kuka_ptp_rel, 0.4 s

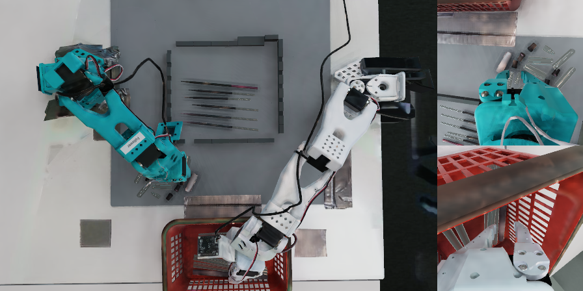R joints -56 58 -57 51 30, -327 -37 46, -53 32 -78, -83 -4 55, 19. L joints 51 1 28 43 52, -162 57 28, -22 -19 -96, -12 98 -17, 16. Camera -117 -19 865, 1 2 -100, 5 -100 -2

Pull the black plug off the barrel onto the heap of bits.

R: PTP_REL {A1 -0.09, A2 -0.63, A3 0.50, A4 0.03, A5 -0.22}
L: PTP_REL {A1 -0.07, A2 -0.94, A3 0.28, A4 0.45, A5 0.00}
L: GRIP(15.8)
